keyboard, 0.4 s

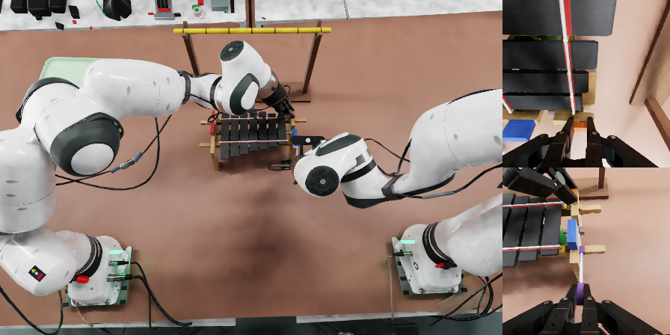R 137 920 371, -1 87 49, 100 1 -1, 12. L 118 893 538, 50 87 1, -2 0 100, 21. Camera 1039, -2 93 36, 100 2 0

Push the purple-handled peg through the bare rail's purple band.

R> x12 L> s1 x20
